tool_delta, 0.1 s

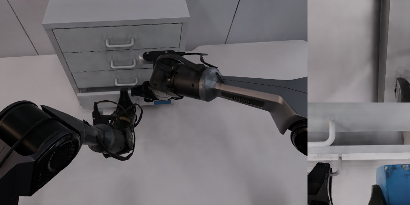R 24 521 393, -1 88 48, 100 -3 7, 50. L -80 620 412, 3 56 83, -2 -83 56, 6. Camera 678, 0 82 57, 100 0 0

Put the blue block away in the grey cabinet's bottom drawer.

R500500500500500500459 L495463444499500499497
